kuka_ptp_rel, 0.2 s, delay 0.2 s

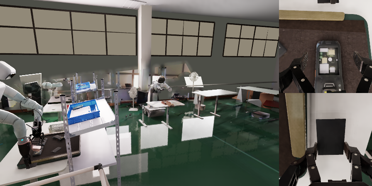R joints 88 -49 -108 70 -96 -46 118, 341 -294 52, 3 6 -100, 13 -99 -6, 52. L joints -64 64 64 -74 98 50 -34, 337 -74 119, 7 -67 -74, -99 -11 0, 84. Camera 898 -1632 938, 32 92 -21, 95 -33 0

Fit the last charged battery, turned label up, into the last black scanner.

R: PTP_REL {A1 -2.85, A2 8.03, A3 7.05, A4 0.78, A5 15.77, A6 -3.30, A7 -13.70}
R: GRIP(38.4)
L: PTP_REL {A1 0.66, A2 -3.46, A3 -4.97, A4 5.34, A5 -14.29, A6 4.58, A7 8.57}
L: GRIP(84.1)
